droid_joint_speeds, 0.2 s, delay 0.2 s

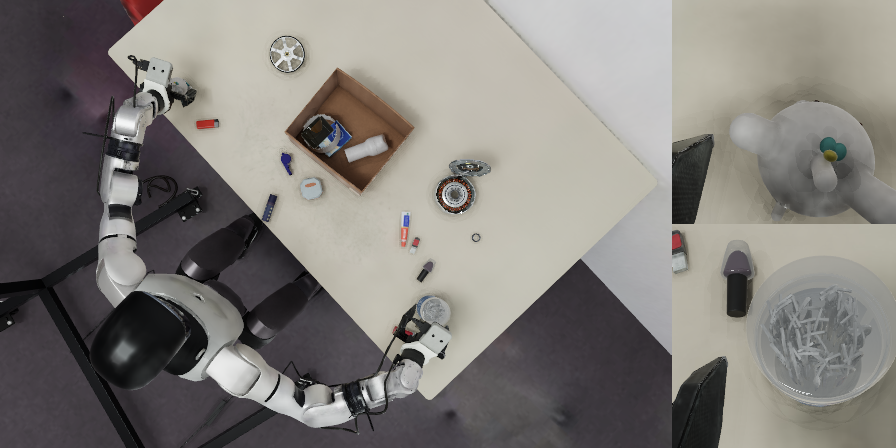R joints -2 -64 -21 26 35 36 42, 291 -417 79, 80 4 -60, 4 -100 -2, 82. L joints -50 52 -2 50 -31 60 -10, 373 382 48, 59 17 -79, 30 -96 1, 82. Camera 295 -150 1186, 4 3 -100, 60 -80 0

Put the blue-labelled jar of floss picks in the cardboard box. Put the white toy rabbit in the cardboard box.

[-0.21, 0.08, 0.16, 0.24, -0.10, -0.14, 0.01, 0.00, -0.01, -0.01, -0.01, 0.05, 0.02, -0.04, -0.02, 0.00]
